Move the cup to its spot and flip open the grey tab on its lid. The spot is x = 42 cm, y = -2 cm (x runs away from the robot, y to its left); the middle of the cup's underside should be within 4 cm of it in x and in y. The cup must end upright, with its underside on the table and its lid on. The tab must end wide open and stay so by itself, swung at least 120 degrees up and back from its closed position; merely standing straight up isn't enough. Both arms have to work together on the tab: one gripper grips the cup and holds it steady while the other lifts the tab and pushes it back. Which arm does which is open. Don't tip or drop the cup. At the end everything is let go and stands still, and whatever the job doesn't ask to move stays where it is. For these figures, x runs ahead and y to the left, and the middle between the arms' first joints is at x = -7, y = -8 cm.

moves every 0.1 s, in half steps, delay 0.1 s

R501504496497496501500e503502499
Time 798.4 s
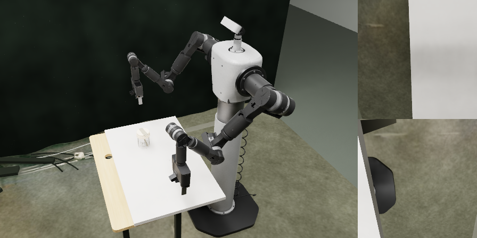C534 R431790730504600501466501594080e481778761 L503788526499600497466503594080e548775571

R505516482493488500500e512510496 L504502498
R508528462486478500500e524518490 L506502499
R515540442476466500500e536526486
R521548425469458503500e549534485
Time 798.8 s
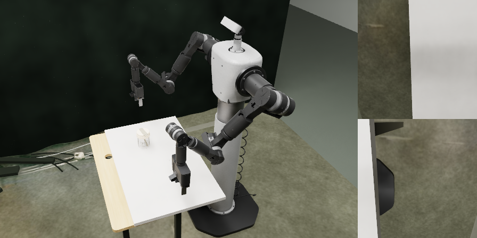C534 R431793725502600494453507588080e484780760 L503788526499600497466503594080e548775571

R531552410463454504500e561538481
R539552399458452508500e571542478
R543544389452452511500e581542477
R548534385447456515500e586540476
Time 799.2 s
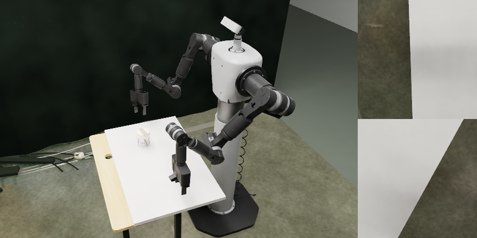C534 R435801708502596471428521566080e494787757 L503788526499600497466503594080e548775571

R549522388444462518500e593538476
R549510395444468523500e596534475
R543496404443476524500e599528475
R538486419444484525500e598524477
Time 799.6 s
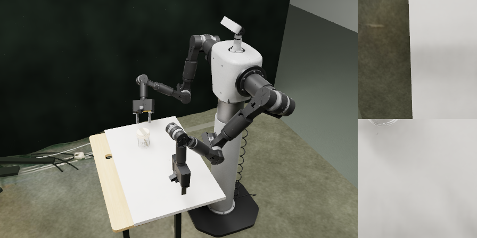C534 R444804681501573432406525525080e514795751 L503788526499600497466503594080e548775571

R527478439449494526500e597518478
R517476456454502525500e591512479
R509474472460508524500e586508480
R503478488465512520500e576504484
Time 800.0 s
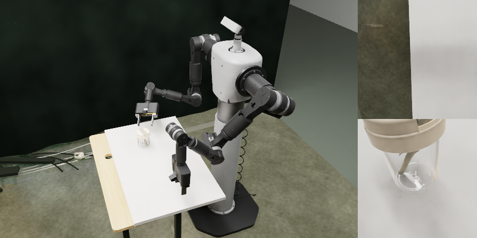C534 R447797668491543410401509514080e532798747 L503788526499600497466503594080e548775571

R498484499473514515500e565502486
R496490507479514513500e554500488
R497492508484510509500e540498491
R500498507491506503500e523498494
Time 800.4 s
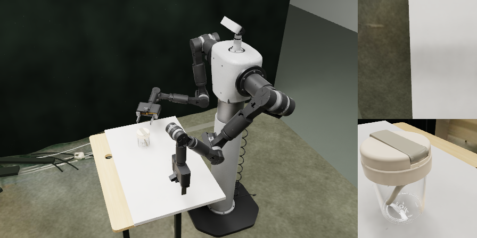C534 R446792668478523405402499522080e544799744 L503788526499600497466503594080e548775571

R502502504e510500499
R502504501
hold
hold
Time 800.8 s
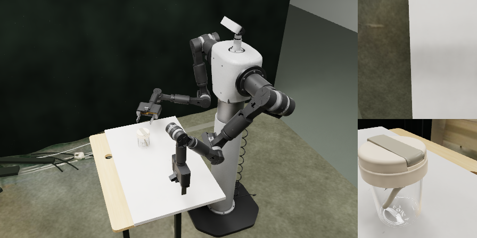C534 R446792669476520405403499524080e546798744 L503788526499600497466503594080e548775571

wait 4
R503510495 L488502507502506504500
R507520490501500498500 L479502513505512511500
R511524488 L477504516507512512500
R509522487e508504520 L477504516507512512500e512510489
R507524486503500499500e507504526 L477504516505514511500e517514482
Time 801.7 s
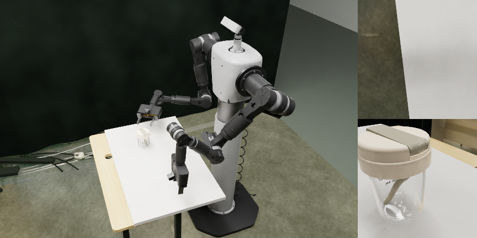C534 R446796667476520405403499525080e548798744 L499789528493600501473497596080e548775572

R509526487 L482504512502514511500
R507524486 L479506517505512511500
R506524484 L479506520507512512500
R507522483e502502511 L481504518507514512500e515512488
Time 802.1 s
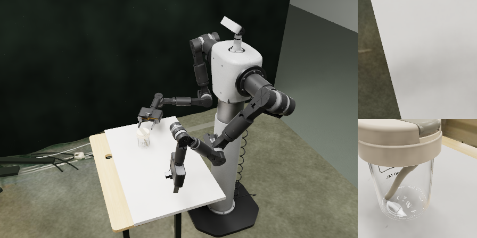C534 R448801664476522406403499525080e549799746 L495789532485599505483492598080e550777571

R505520482e500502514 L481504518507514512500e519514482
R505524482503500499500 L483506515505512511500
R502522479 L482506519505512511500
R500518478 L482504519505512511500
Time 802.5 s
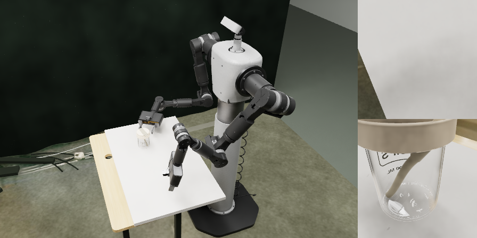C534 R448805661475523406403499525080e550799747 L490790536477597512494486599080e553779570

R499514480501498498500e491502506 L482504519505512511500e518512488
R499508487e490502515 L489502512504508508500e519512479
R499508487 L496506507501508506500
R498510484 L489504512503508507500
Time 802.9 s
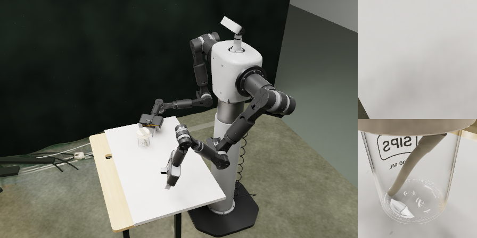C534 R449809657476524406403500524080e549799747 L487791540471594518503482598080e555781569

R498508484 L490504515504508508500
R496506485 L491502513503508507500e516510484
R496504485e490502508 L492502512503508507500e518510481
R497504486e489502512 L496504507501506506500
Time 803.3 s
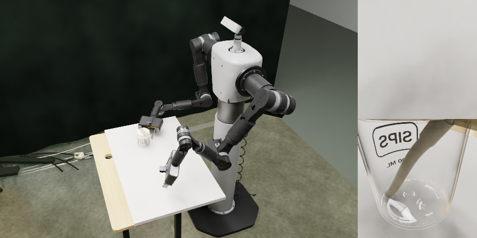C534 R448811654476524406403500524080e548798746 L485791543467592522510480598080e557782568

R499506490 L494504508502504504500
R498504489 L493504510502506504500
R498502489 L494502508502506504500e514506483
R497500491 L494502508502504504500e516508480
